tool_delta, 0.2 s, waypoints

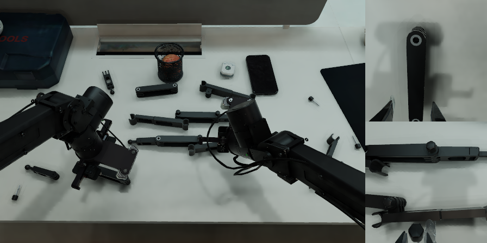R 96 636 339, -24 80 56, 97 24 8, 12. L -207 649 270, 2 100 0, -31 1 -95, 33. Camera 724, -1 85 52, 100 1 0

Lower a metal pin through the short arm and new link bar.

R479365530526555446488 L497501502500497500501
